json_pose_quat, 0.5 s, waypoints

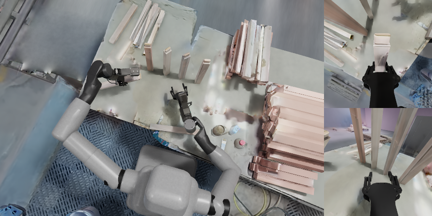R 553 66 127, 85 46 -26, 50 -86 12, 61. L 507 368 166, 24 -22 -95, -92 -35 -15, 36. Camera 125 50 1447, 21 5 -98, 26 -97 0
{"right": {"position": [0.553, 0.066, 0.127], "rotation": [0.110, -0.756, -0.242, -0.599], "gripper": 0.061}, "left": {"position": [0.507, 0.368, 0.166], "rotation": [0.022, 0.806, -0.569, 0.162], "gripper": 0.036}}

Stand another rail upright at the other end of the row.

{"right": {"position": [0.446, 0.090, 0.088], "rotation": [0.172, -0.754, -0.467, -0.430], "gripper": 0.062}, "left": {"position": [0.613, 0.380, 0.245], "rotation": [0.099, 0.834, -0.376, 0.391], "gripper": 0.000}}
